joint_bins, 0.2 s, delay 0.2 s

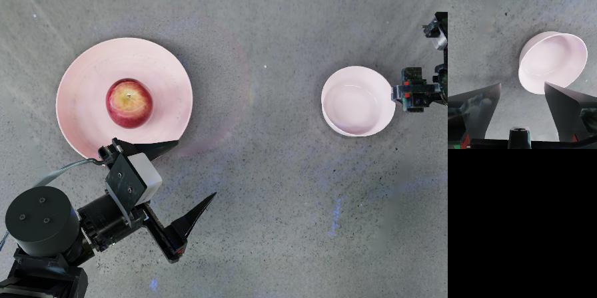R joints -12 120 82 -39 -14 -9, 432 -293 99, 24 21 -95, -1 98 22, 54. L joints -14 106 27 57 46 10, 337 48 165, 46 -84 -27, 86 51 -11, 85. Camera 240 12 719, 22 -2 -98, -10 -100 0

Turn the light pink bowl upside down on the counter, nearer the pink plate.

128 136 140 119 128 128 161 128 135 131 131 130 128 255
